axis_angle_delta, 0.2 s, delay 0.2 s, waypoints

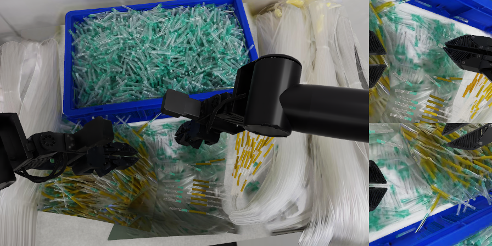R 376 59 111, 1 44 -90, 100 -3 0, 5. L 302 178 118, 23 -54 -81, -92 -40 1, 13. Camera 157 17 803, 35 5 -93, 14 -99 0

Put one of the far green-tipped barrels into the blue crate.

right position: 2.1 -0.1 1.7; rotation: -0.34 -0.92 0.22 0.4; gripper: 0.0
left position: 0.6 -2.3 -0.8; rotation: 0.55 -0.23 -0.80 0.7; gripper: 1.2
